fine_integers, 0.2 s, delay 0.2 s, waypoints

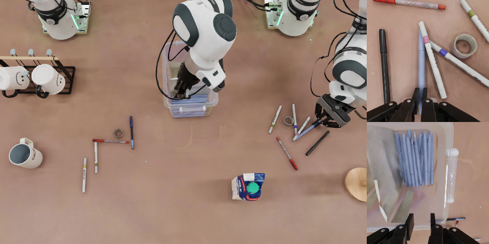R 420 6 180, 3 -35 -94, 100 3 2, 29. L 486 554 18, 18 -29 -94, -84 -55 1, 8. Camera 860 38 1059, -35 -1 -94, 1 100 -2
41954,636,18025,19861,20391,-3358,2919,48592,55407,1778,25881,-13932,4441,836

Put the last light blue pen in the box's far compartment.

47883,-12397,19025,21141,20795,-2519,2914,48594,55807,1378,25911,-14029,4316,15
